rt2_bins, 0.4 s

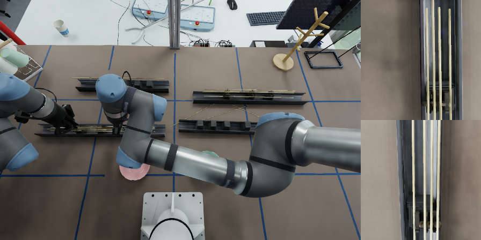R 401 231 138, 0 24 -97, -100 1 1, 0. L 406 435 127, 0 0 -100, 100 -1 0, 12. Camera 164 -16 808, 37 -2 -93, -1 -100 2

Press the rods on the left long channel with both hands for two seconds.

0 128 128 128 128 128 128 255 128 128 128 128 128 128 221
